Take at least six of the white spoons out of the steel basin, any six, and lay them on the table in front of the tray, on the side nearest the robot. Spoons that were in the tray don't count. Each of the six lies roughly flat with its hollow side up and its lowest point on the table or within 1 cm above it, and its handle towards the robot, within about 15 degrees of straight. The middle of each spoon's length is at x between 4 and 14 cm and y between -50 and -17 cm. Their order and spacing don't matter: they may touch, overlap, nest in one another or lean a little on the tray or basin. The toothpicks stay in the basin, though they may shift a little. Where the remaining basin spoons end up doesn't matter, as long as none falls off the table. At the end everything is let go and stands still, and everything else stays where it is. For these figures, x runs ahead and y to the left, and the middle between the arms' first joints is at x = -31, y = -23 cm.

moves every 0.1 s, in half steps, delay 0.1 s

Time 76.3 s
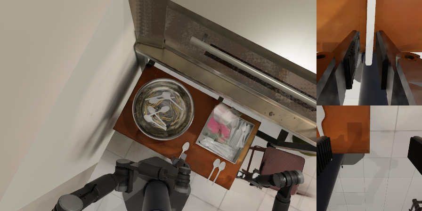C585 R614853186490598481589500454072e639812136 L531881208500600500589500454017e460832207

L501480502500498500540
L501474502500498500540
L504482499499500498540
L502482499501500497526
L500474500500500500514
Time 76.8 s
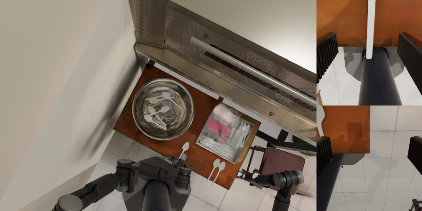C585 R614853186490598481589500454072e639812136 L531876208500600500589500454064e462831207

L502482499500500500506
L503482501
L500474500e509486518
L502480499e506486519
L502488506
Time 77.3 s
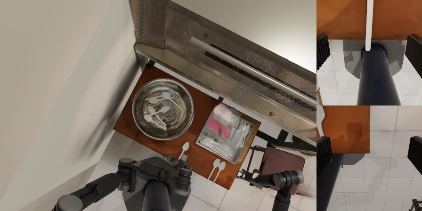C585 R614853186490598481589500454072e639812136 L531870208500600500589500455073e464829208

L501488502
L500492500
hold
hold
hold
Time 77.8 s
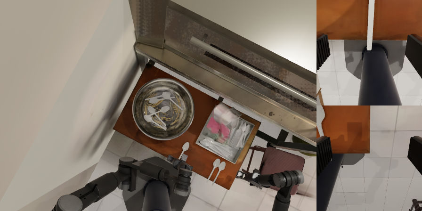C585 R614853186490598481589500454072e639812136 L531869208500600500589500455073e465827211

L504494516501494502500e506488515
L517476553504478505500e521456548
L530450598508460510500e535416583
L535424626508448510500e544384599
L536404628509444507500e538370595
L528404607508450503500e530380574
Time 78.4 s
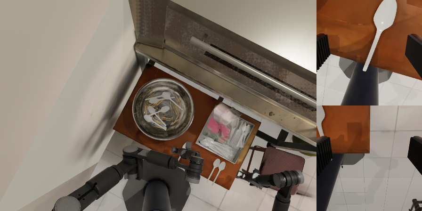C585 R614853186490598481589500454073e639812136 L537858227492600502599508486073e472811225

L519430570506468500500e516418545
L508468531504488499500e507464519
L501492508
hold
hold
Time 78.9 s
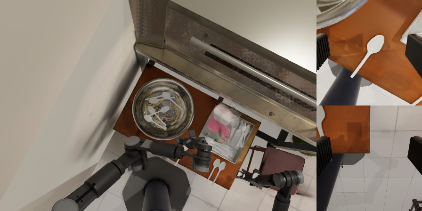C585 R614853186490598481589500453073e639812136 L541846239492600504599508506073e474795236

hold
L491510536498484501500e489496511
L467530627499450496500e456492541
L425544726500414494500e417484572
L376544778501396491500e395474583
L355530758503404490500e397472571
L387516670502436495500e430478545
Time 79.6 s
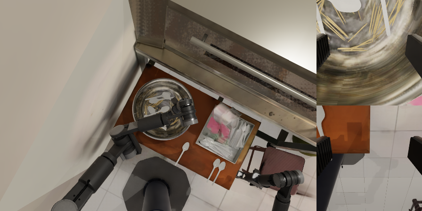C585 R614853186490598481589500454073e639812136 L523855285498600499576502565073e459793247

L446504569502476499500e471488518
L488498513
hold
hold
hold
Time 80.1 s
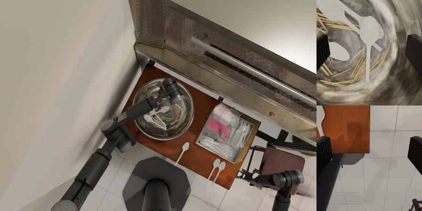C585 R614853186490598481589500454073e639812136 L513856301500600500562500579073e451790252

L507506495500500500460
L513514488500500500460
L516516485500502500460
L517516484500502500476
L517516484500500500495
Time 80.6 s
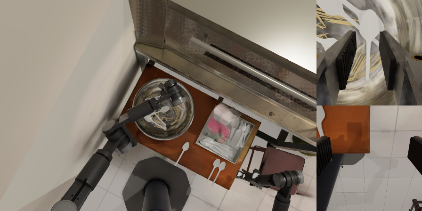C585 R614853186490598481589500454073e639812136 L515858299500600500563500578021e453791251

L517516484
L517518484
L517518484500502500500
L517516483
L517516484
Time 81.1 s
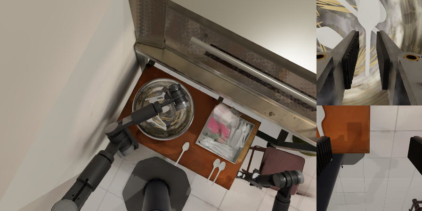C585 R614853186490598481589500454073e639812136 L520863295500600500563500578018e455793249

L512510491
L511510489500502500500e499494503
L514516486e501496502
L513518488
L514516488500502500500
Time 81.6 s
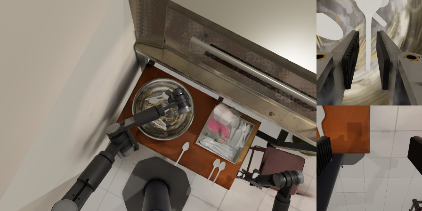C585 R614853186490598481589500454073e639812136 L524866292500600501564500577018e457794248

L513520488
L511524489
L511526489
L506516493
L504516494e500494504
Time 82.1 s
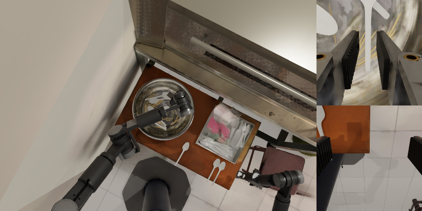C585 R614853186490598481589500454073e639812136 L526872289500600500564500577018e458796246

L505524496e500494504
L500522500
L501520497
L501522497
L499518498
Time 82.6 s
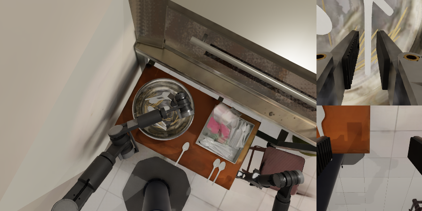C585 R614853186490598481589500454073e639812136 L527877288500600500564500577018e458796246

L499514498
L500506500498500501489
L500502500498500501489e500492504
L502500499500500500495
hold
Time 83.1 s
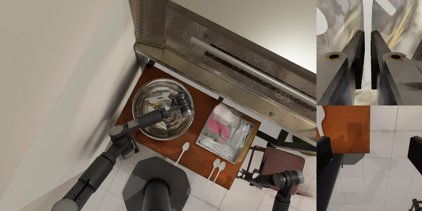C585 R614853186490598481589500454073e639812136 L528880288500600500564500577006e459796246

hold
hold
hold
L500498500
L500494500
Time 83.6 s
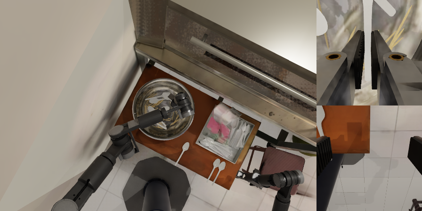C585 R614853186490598481589500454073e639812136 L528880288500600500564500576006e459796246

L500488500
L498480501
L497474499
L500480500e490488513
L500480500e490486513
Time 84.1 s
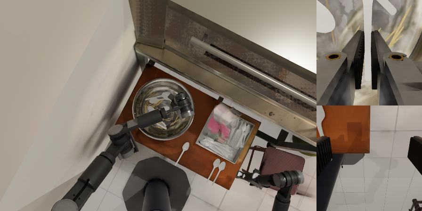C585 R614853186490598481589500454073e639812136 L527876287500600499564501577006e458795247

L495474504
L499480503
L500480500
L499474498
L500480500
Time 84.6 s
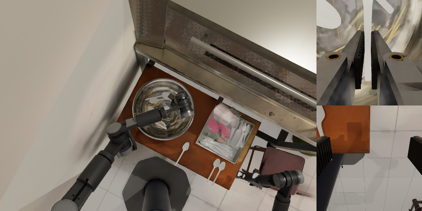C585 R614853186490598481589500454073e639812136 L527871287499600500564501576006e457792249

L500480500
L499474498
L500480500
L501486502
L500488500
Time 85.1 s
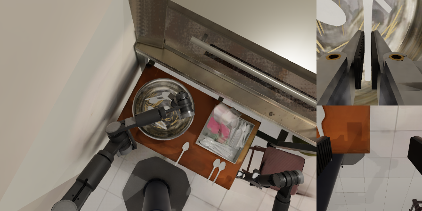C585 R614853186490598481589500453073e639812136 L527866287499600500565501576006e456791250

L500492500
hold
hold
hold
L495474498500510500500e498492505
L483416490500532504500e496472512
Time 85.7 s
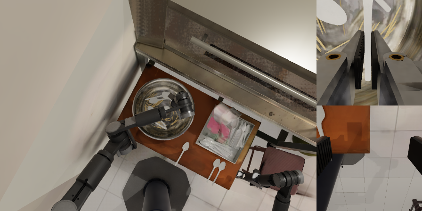C585 R614853186490598481589500453073e639812136 L527863287499600500566501575006e456789251

L473374485500548506500e499456518
L479394491501538504500e497462514
L492454501503514501500e499482507
L501490502
hold
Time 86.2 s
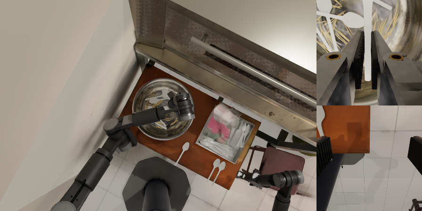C585 R614853186490598481589500453073e639812136 L522842284495600501583503555006e456783253

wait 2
L516504470500510500500e510506494
L558510391499536503500e538522472
L593514297497566503500e573538445
L601510231496586501500e590546423
L580500216496588500500e591544414
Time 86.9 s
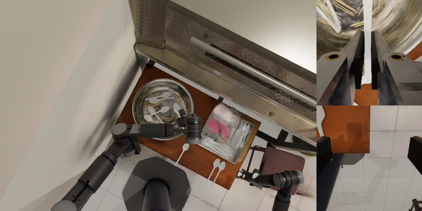C585 R614853186490598481589500453073e639812136 L535844256494600502597505525006e465787246

L550488254494576496500e576534420
L525486341496550495500e547520445
L509494436499520498500e519508477
L503500486
hold
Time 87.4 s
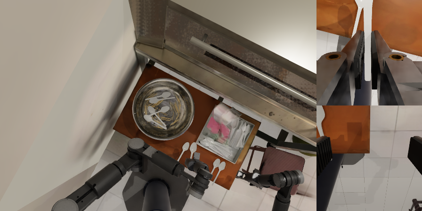C585 R614853186490598481589500453073e639812136 L544843213496600502597504478006e479795232

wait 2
L499514498499502498500e496514495
L500550496499510496500e486548482
L497590488497520497500e474582463
L488616477495524498500e466602447
L481620469496524500500e460604438
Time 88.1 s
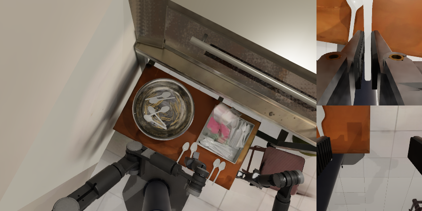C585 R614853186490598481589500453073e639812136 L544855212499600501594501467006e475805227

L478604466497522499500e463588439
L483568473497514499500e473556459
L490530485e489522483
L498506494
hold
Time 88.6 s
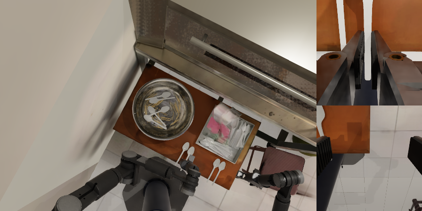C585 R614853186490598481589500453073e639812136 L541873206500600500589500454006e468821217

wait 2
L501506504
L502510506
L501518508
L504524509e499510486
L501518508e501512480
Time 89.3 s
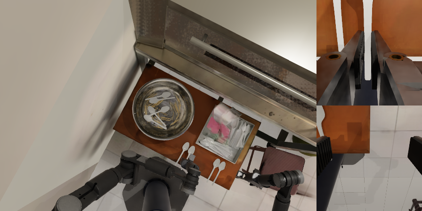C585 R614853186490598481589500453073e639812136 L542876208500600501589500454006e468822217

L500516500
L502520499
L500516500
L500512500
L500506500501500502513e502508484
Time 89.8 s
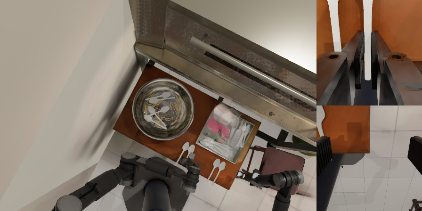C585 R614853186490598481589500453073e639812136 L542880209501600500589499454006e467824214

L498500501501500502513e504508483
L502494495497500499509
L501490497
L500480500500500500540
L502474499500500500540
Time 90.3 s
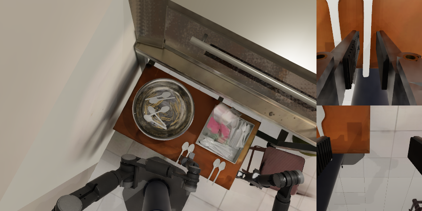C585 R614853186490598481589500453073e639812136 L542879209500600500589501454023e467824213

L504482499500500500540
L502480499500500500526
L500474500500500500515
L503482501499500498506
L503482501
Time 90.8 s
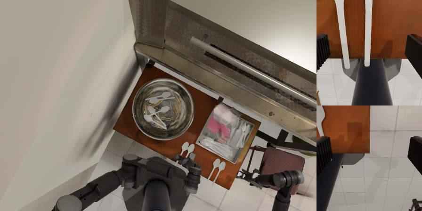C585 R614853186490598481589500453073e639812136 L542874209499600500589501454073e469823213

L500474500
L502482499
L502488499
L500486500
L502490499
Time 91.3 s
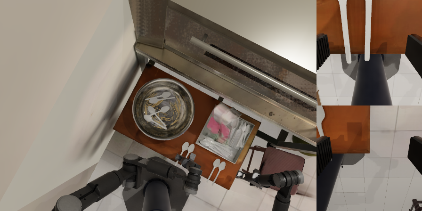C585 R614853186490598481589500453073e639812136 L541869209500600500589500454073e471821214

hold
hold
hold
L493476526501508504500e504482522
L480420579503528507500e510438569
L472370614505542507500e510402600
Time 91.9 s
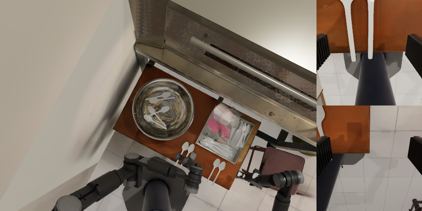C585 R614853186490598481589500453073e639812136 L540864212498600499585502448073e472818216

L478382597506532504500e507412581
L491442549504512500500e501458536
L499484513
hold
hold
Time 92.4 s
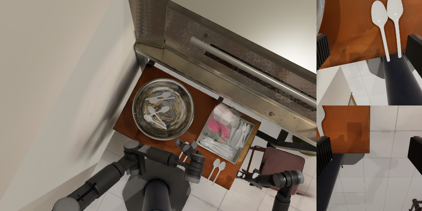C585 R614853186490598481589500453073e639812136 L537846227495600503574505433073e473804230

hold
L500502504e498500501
L501502514500502500500e497500503
L500504528500506500500e495496509
L500508543498508501500e490494513
L499510556498510501500e489492515
L496510566500510500500e486492519
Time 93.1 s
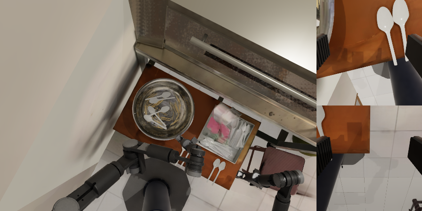C585 R614853186490598481589500453073e639812136 L537848234495600502569505428073e472804232

L494510576499512498500e485490521
L489510586497514499500e483488522
L485512592498516501500e484484524
L480512594498516501500e482482525
L475510598497516499500e480484525
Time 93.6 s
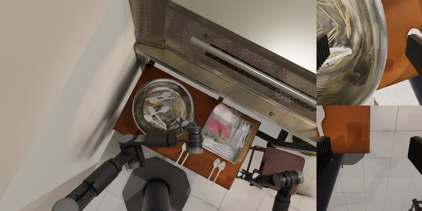C585 R614853186490598481589500453073e639812136 L535851255496600501557503418073e468801237

L470510598499518498500e480484525
L465510596499518498500e479484523
L462510593499518498500e479482523
L459510587499516498500e481482523
L457510580500516500500e482482520
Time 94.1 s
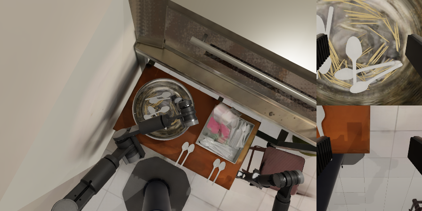C585 R614853186490598481589500453073e639812136 L527854280498600500540501408073e463797243

L460508572500516500500e483484517
L462506562499514498500e486486514
L466506550499512498500e486488512
L473506539499510498500e489490511
L478504530e492492507
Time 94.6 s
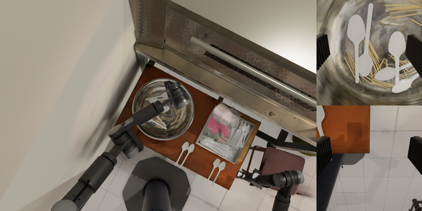C585 R614853186490598481589500453073e639812136 L518856297500600500525500403073e459793247

L488502518500502500500e498492505
L494500507e499496503
hold
hold
hold
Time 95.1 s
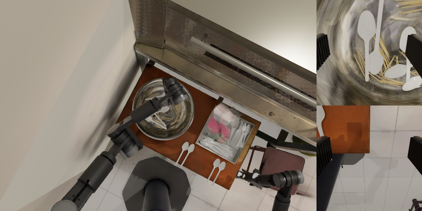C585 R614853186490598481589500453073e639812136 L515857300500600500524500403073e457793248

hold
L493506499500500500460
L485512495501500502460
L479516496501500502460
L479518496500500500476
L476520494500500500495
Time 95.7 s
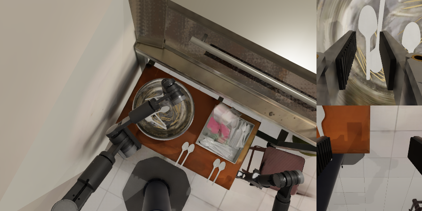C585 R614853186490598481589500453073e639812136 L513858300500600501523501403021e455795248

L476518494
L477518496501500502500e471520503
L477518496e469518504
L473520496
L476520494503500501500
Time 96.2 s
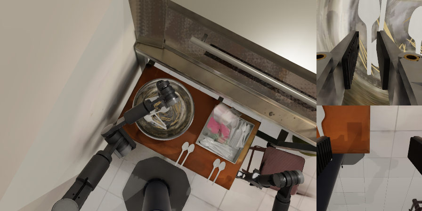C585 R614853186490598481589500453073e639812136 L506863299499600501523502403018e449801248

L486512497
L486512497
L481516497
L478520494
L481518495
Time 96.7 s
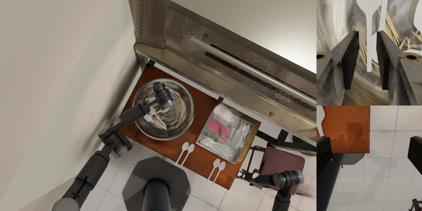C585 R614853186490598481589500453073e639812136 L502866298499600502523503403018e445806246

L483522496
L486526497501498502500
L488528496
L494518496
L495518498
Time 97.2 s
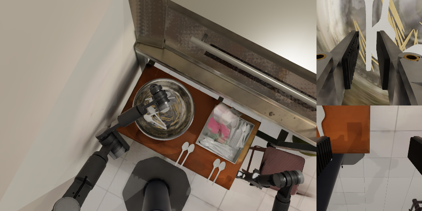C585 R614853186490598481589500453073e639812136 L498872297498600502524503403018e441810245

L493524499
L493524499
L495520498
L497520499
L499518498
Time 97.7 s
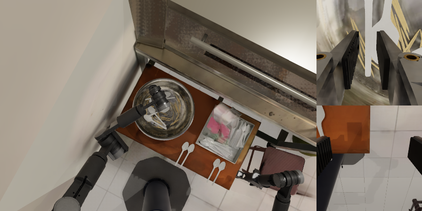C585 R614853186490598481589500453073e639812136 L497877297498600503524503403018e440812244

L497512499
L500506500500500500489
L500502500500500500489
L500500500500500500495
hold
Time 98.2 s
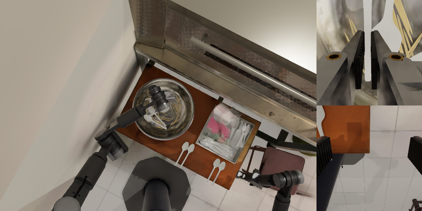C585 R614853186490598481589500453073e639812136 L497879297498600503524503403006e439813243

hold
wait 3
L499494498
L499490498
L502482499
L502474499
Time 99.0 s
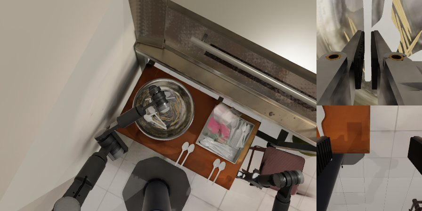C585 R614853186490598481589500453073e639812136 L497878296498600503524503403006e439813243

L502480499
L502480499
L502476499
L503480501
L502480499
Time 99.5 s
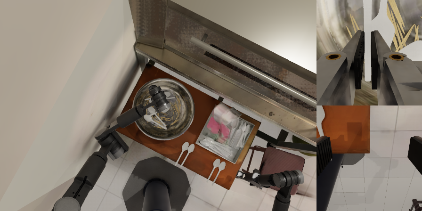C585 R614853186490598481589500453073e639812136 L497873296497600503524503403006e440811244

L501474497
L502480499
L503480501
L502476499
L502480499
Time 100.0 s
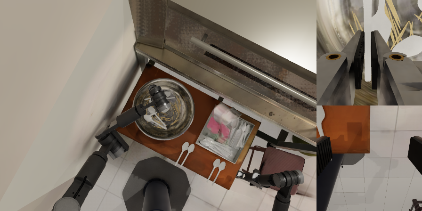C585 R614853186490598481589500453073e639812136 L497867296497600503524503403006e440810245

L502486499
L502488499
L503492501
hold
hold
